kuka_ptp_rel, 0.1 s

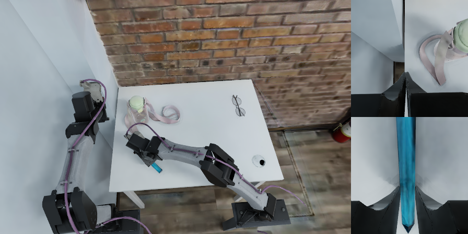R joints 62 141 118 -44 8 18, 258 159 17, 30 27 -92, 68 -74 0, 21. L joints 4 81 69 -22 3 2, 410 331 235, 83 1 -56, 1 -100 0, 0. Camera -98 46 1001, 51 -2 -86, -6 -100 -1

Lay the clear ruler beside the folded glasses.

R: PTP_REL {A1 0.02, A2 -1.31, A3 1.27, A4 -0.17, A5 0.11, A6 -0.02}
R: GRIP(0.0)
